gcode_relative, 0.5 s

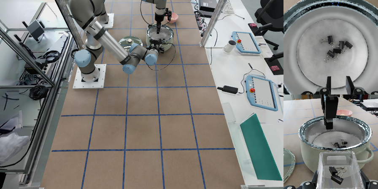R 549 -188 148, 20 87 -46, 97 -22 0, 64. L 572 -1 154, 0 0 -100, -5 -100 0, 28. Camera 429 -1113 1015, 0 48 -88, 100 0 0

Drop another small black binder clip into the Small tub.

T1 G91 G1 X0.0 Y0.0 Z0.0 A0.0 B0.0 C0.0 S24.2
T2 G91 G1 X4.8 Y-0.4 Z-25.9 A0.0 B0.0 C0.0 S21.8
